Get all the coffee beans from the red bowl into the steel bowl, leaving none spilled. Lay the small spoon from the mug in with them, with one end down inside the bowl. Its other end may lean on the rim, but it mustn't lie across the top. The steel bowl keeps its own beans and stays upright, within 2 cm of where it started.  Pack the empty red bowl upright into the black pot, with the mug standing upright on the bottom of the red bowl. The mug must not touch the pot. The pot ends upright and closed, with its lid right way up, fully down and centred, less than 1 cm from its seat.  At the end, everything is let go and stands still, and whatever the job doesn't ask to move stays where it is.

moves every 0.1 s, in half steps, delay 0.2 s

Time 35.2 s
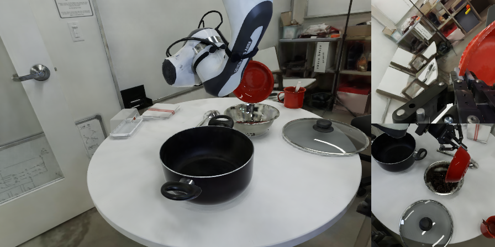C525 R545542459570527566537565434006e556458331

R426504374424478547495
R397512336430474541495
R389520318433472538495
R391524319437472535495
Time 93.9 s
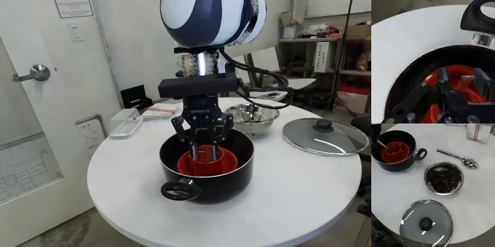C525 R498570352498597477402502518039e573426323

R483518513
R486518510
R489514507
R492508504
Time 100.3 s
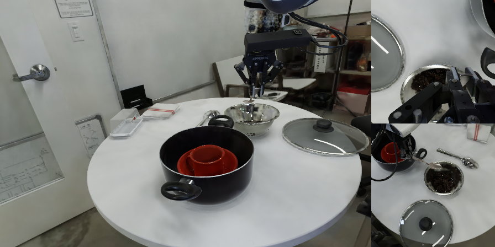C525 R545556404498599514400498502016e595412330

R503600539510492497490
R490582528507494498490
R481560525504496499490
R478546526
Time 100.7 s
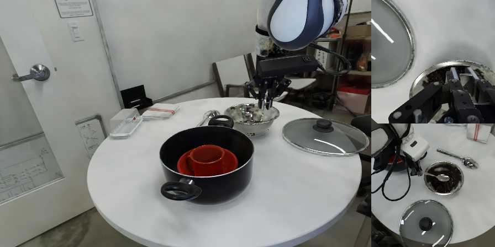C525 R551570409500598519400500500016e588419336

R481538525
R482536526
R485528524
R484522522
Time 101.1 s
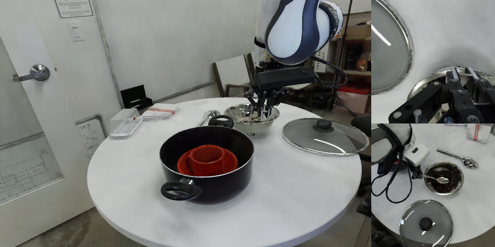C525 R550575409500598519400501500016e584423339

R484516522
R484512520
R484512520
R484512520
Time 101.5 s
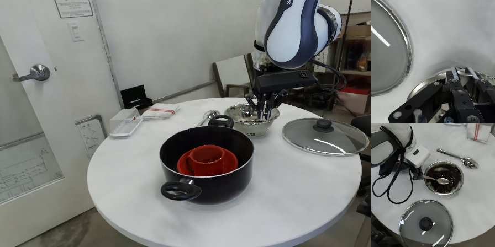C525 R550577409501598519400501500016e583424340

R488512517
R492510512
R495506507
R499502504
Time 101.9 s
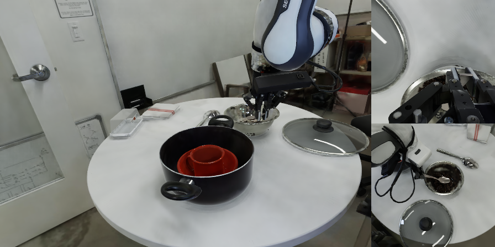C525 R548578411500598520400500498016e582425341

hold
R501496498
R501496496
R501496496
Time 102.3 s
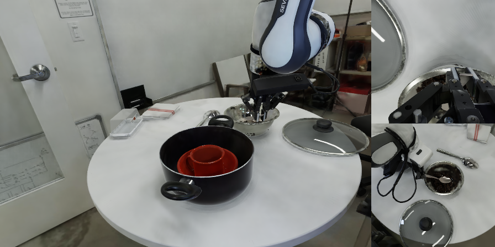C525 R548578412500598521400500498016e581426341

R501496496
R501496496
R501496496
R501496496
R501496496
R501496496
R501496496
R501496496
R501496496
R501496496
R501498496
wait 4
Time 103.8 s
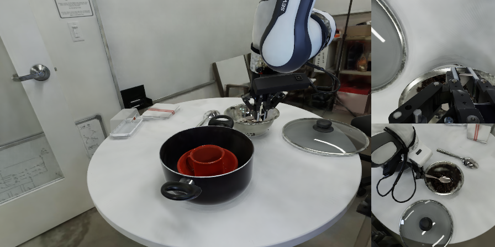C525 R548578412500598520400500498016e582426341

hold
R500500500500500500525
R500500500500500500525
R500500500500500500524
R500500500500500500516
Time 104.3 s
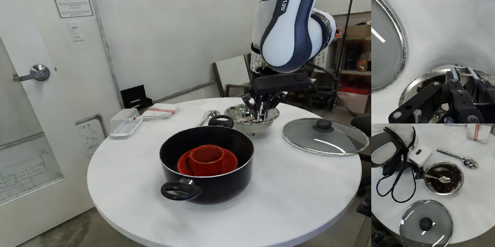C525 R548578412500598520400500498024e582426341

R500500500500500500508
hold
hold
hold
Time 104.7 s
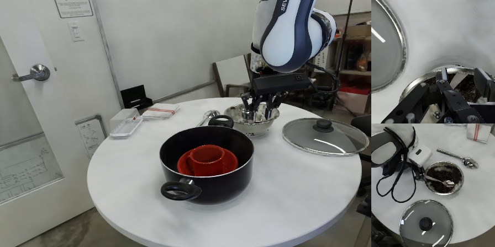C525 R548578412500598520400500498040e582425341

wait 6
R502480501
R504458499500498500500
R540434500496484499500
R577418498491472495500
R633440496486454493500
R675466497482440491500
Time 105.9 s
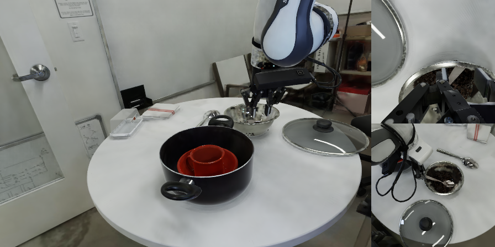C525 R550572412498598520400500493040e588422341

R699490495480430491500
R704506494478424490500
R681510492480428491500
R656510492482434491500
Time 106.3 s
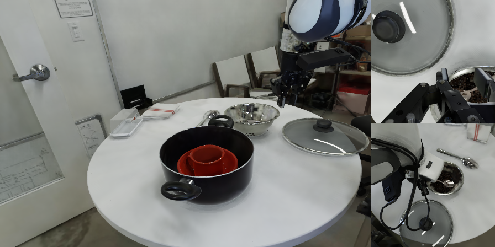C525 R578569413498599510407502462040e604415345

R613508492486448493500
R579506492489460496500
R541502493492474497500
R517500495494484498500
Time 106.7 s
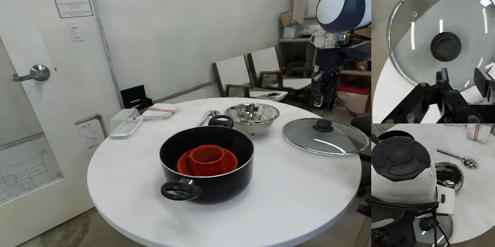C525 R600571413499600502422501438040e615414348

R506498496497492497500
R501498496497494497500
R503498499
R504498499
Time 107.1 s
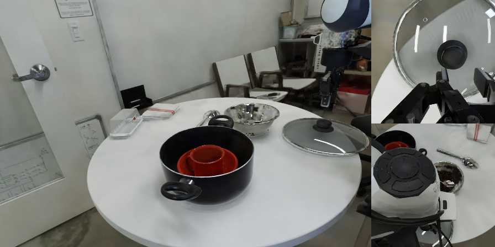C525 R601571412499600501425500434040e617414349

R504496501
R503498503
R503498503
R502500505
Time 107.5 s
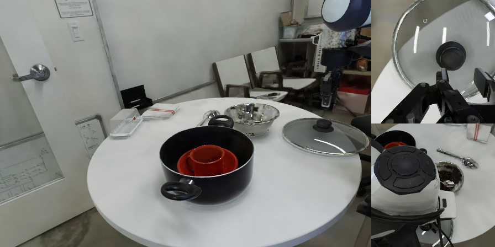C525 R602571411500600500427500431040e618413348

R502502505
R501502504
R501502504
hold
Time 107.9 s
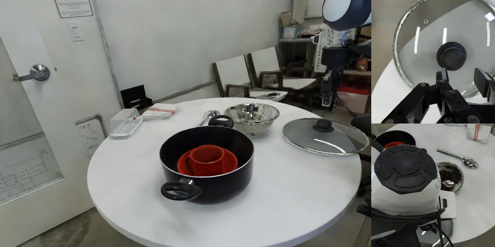C525 R602571412500600500426500432040e618413348

hold
hold
hold
hold
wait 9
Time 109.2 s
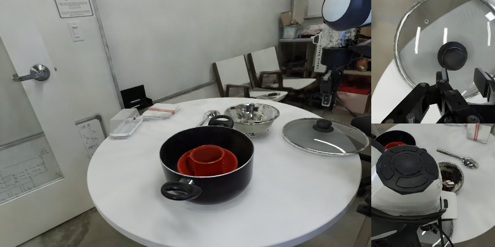C525 R602571412500600500426500433040e618413348

hold
hold
R498516499502500501535
R498532499502500501535
R497556501502500501532
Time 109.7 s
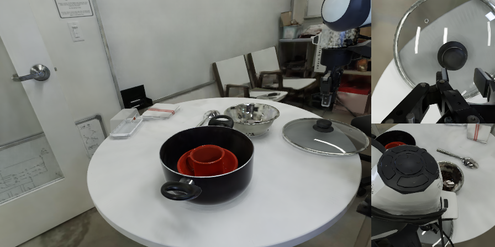C525 R602571412500600499426500432043e617414349

R494572504502500501524
R494564506501500503515
R491562507501500503507
R488554509
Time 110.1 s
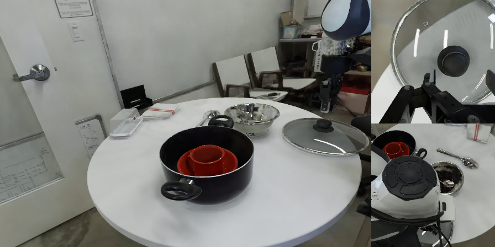C525 R603579411501600499426500432076e616418354

R488548509
R489542507
R489530507
R492524506
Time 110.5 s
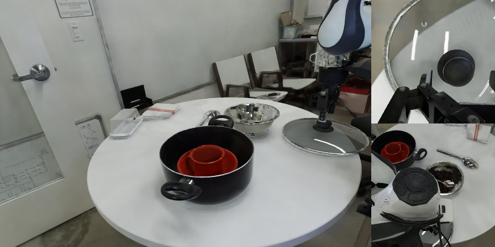C525 R602586411502600499427500432076e614423360

R492520506503504503500
R492520506503504503500
R492522506502504505500
R490522505502504505500
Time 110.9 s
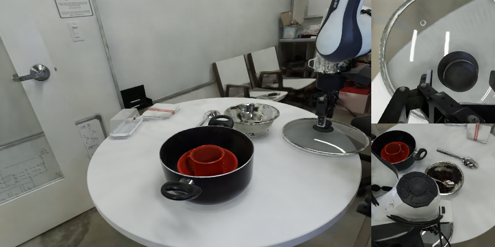C525 R602589412502600498427500432076e613426363

R490518503502504505500
R490512503503504503500
R492506504503504503500
R492502504505504504500
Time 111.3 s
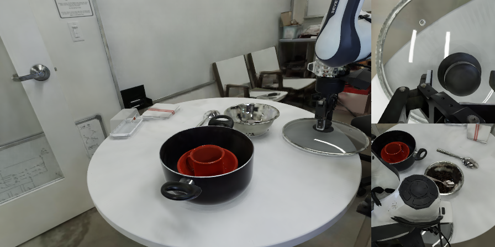C525 R602592412502600498427500432076e612427365

R492500504505504504500
R493500502502504505500
R492500497
R497500497
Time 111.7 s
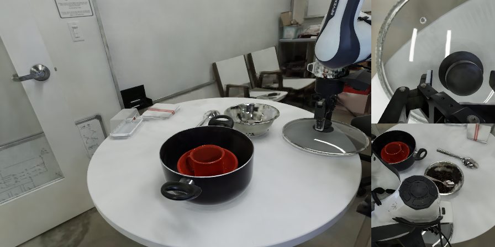C525 R601592412501600500427501432076e612428365

hold
hold
hold
hold
